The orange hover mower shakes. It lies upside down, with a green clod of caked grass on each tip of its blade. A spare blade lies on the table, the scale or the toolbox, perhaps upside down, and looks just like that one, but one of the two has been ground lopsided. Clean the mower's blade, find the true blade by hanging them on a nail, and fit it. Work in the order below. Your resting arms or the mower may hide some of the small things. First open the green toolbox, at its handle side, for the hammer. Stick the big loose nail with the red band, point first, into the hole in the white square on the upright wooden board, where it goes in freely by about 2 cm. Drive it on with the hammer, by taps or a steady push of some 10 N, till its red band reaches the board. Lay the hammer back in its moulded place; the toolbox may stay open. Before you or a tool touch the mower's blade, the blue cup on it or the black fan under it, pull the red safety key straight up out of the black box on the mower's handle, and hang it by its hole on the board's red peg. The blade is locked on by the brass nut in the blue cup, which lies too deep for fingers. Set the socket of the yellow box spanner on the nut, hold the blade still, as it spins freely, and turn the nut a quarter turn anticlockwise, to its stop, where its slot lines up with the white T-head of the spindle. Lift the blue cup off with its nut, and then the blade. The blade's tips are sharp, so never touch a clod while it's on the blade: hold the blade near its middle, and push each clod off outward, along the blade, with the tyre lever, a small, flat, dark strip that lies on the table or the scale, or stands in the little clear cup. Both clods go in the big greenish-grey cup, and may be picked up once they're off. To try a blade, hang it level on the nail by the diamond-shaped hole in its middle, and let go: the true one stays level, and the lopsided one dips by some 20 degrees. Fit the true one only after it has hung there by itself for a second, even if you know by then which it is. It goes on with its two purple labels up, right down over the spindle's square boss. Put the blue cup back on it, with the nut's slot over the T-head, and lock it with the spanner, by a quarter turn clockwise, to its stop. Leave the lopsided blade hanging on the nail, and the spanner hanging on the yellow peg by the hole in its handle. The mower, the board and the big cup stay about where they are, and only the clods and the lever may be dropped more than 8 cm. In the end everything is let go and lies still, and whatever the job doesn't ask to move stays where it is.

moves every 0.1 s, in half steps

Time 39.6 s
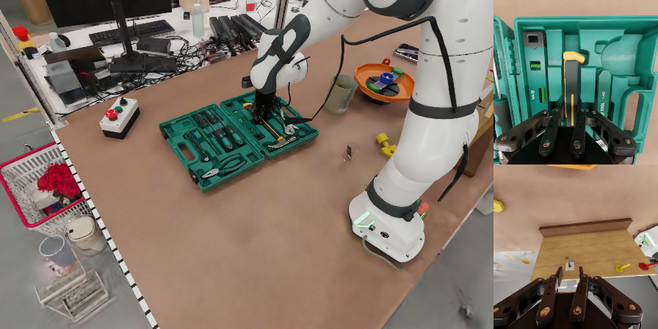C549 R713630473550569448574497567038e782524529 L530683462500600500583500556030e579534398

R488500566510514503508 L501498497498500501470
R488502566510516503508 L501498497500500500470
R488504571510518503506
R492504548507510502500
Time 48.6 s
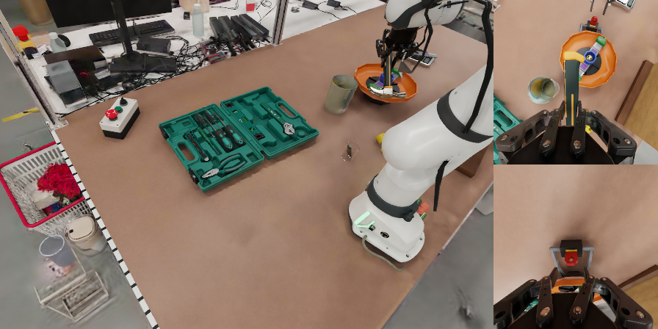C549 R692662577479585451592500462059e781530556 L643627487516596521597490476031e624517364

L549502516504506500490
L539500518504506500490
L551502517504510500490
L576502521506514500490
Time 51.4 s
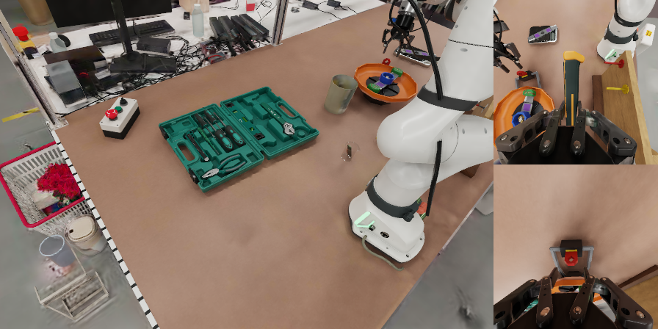C549 R692662577479585451592500462059e781530556 L723628500528591530574500432031e627528402

L527498488
L513500495
L522500485
L524498485
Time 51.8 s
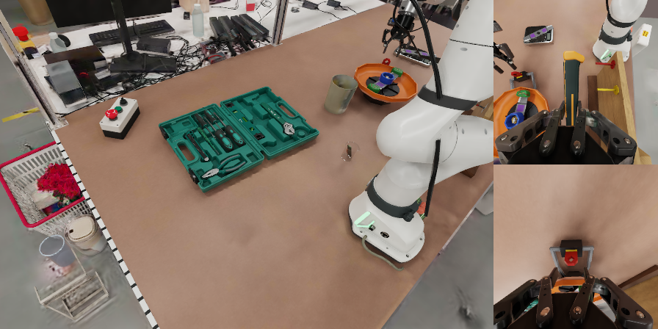C549 R692662577479585451592500462059e781530556 L727628497528591530574499432031e628529401

L514498493
L512498493
L517498489
L517498487
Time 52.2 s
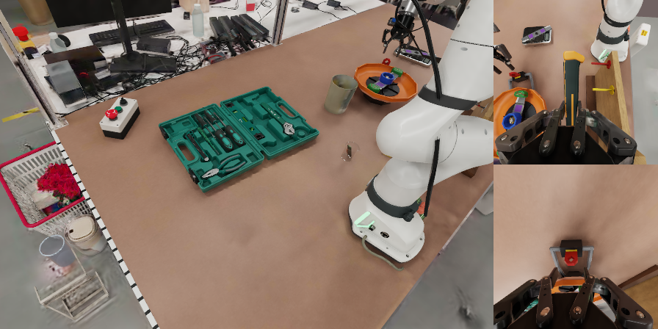C549 R692662577479585451592500462059e781530556 L729628495528591531573500432031e629529401

L517498489
L519498487
L515498490
L514498491
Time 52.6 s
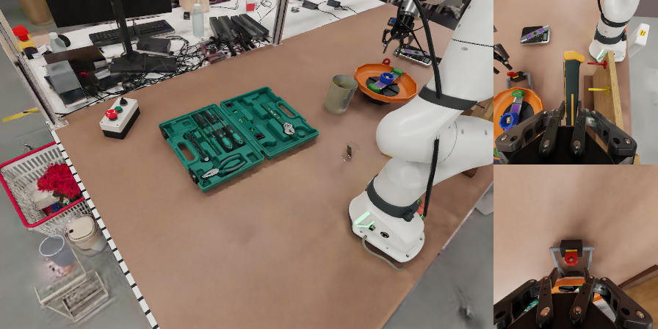C549 R692662577479585451592500462059e781530556 L731628493528591531573500432031e630529401

L515498490
L517498489
L512498493
L511500494
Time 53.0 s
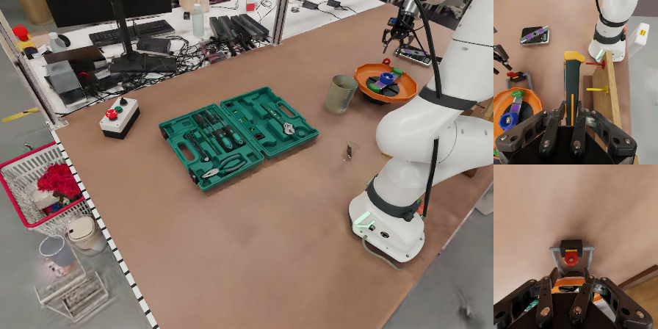C549 R692662577479585451592500462059e781530556 L732628492528591531573501432031e630528400

L511500494
L511500494
L511500494
L511498494
L511500494
L511500494
L511500494
L511500494
L514500493
L517500489
L517498489
L514500491
L512500493
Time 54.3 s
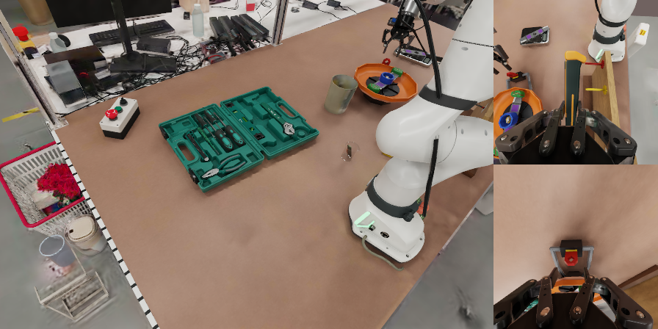C549 R692662577479585451592500462059e781530556 L732628492527591531573501432031e630528400

L512500493
L512500493
L512500493
L512500493
L512500493
L512500493
L512500493
L490500514
L470500533
L447500546
L441500541501498497490
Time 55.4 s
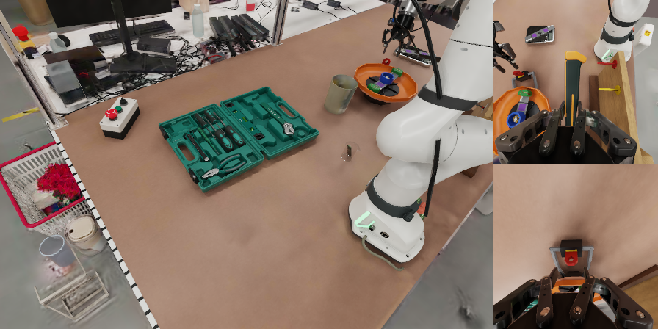C549 R692662577479585451592500462059e781530556 L724628498528591531574500433031e628528401

L456498525
L452496507497494499490
L440496495495490498490
L427498489496490500490
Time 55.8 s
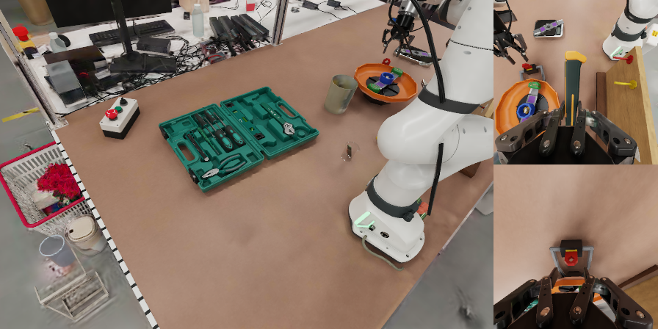C549 R692662577479585451592500462059e781530556 L712628500526592530578499437031e624526398

L454496491497494499490
L460498491497492497490
L451498488497490497490
L427498487496488500490
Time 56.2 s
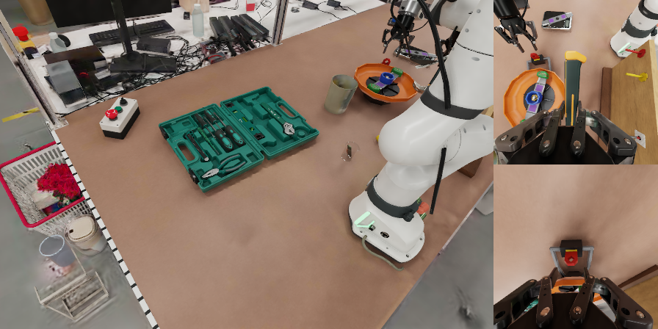C549 R692662577479585451592500462059e781530556 L700628497524593529582496443031e622523391

L453496490497492499490
L462498489497494497490
L447500490497490497490
L423498488496488500490
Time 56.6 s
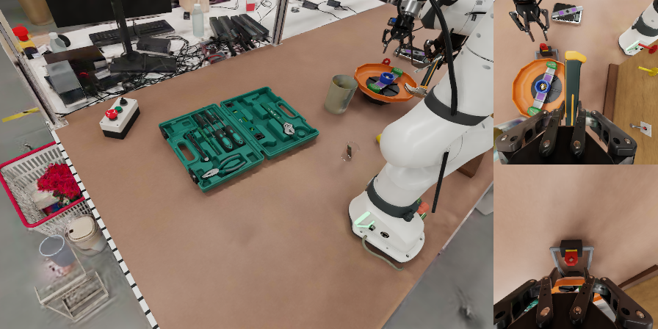C549 R692662577479585451592500462059e781530556 L688628495523593528586494449031e622520383

L453496490498492501490
L460498489497492499490
L445500491496490500490
L423500488496488500490
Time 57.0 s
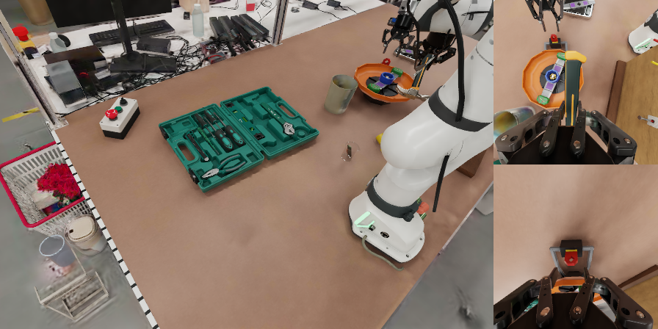C549 R692662577479585451592500462059e781530556 L676628492521594526589493456031e623518376

L452496492497492499490
L458498490497492499490
L445500489496490500490
L424498490496488500490
